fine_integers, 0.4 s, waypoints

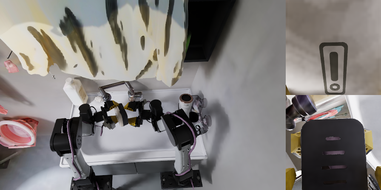R 335 37 130, 15 98 -10, -33 -5 -94, 94. L 361 91 123, 34 -94 -9, -32 -2 -95, 92. Camera -92 -38 985, 54 -2 -84, -5 -100 -1
33465,3698,12982,-16250,3923,1323,9398,36131,9135,12277,-7453,21780,-20996,9153

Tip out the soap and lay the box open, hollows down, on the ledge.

33272,4792,12982,-16020,3950,1207,9440,36065,9107,12222,-7468,21755,-20951,7176
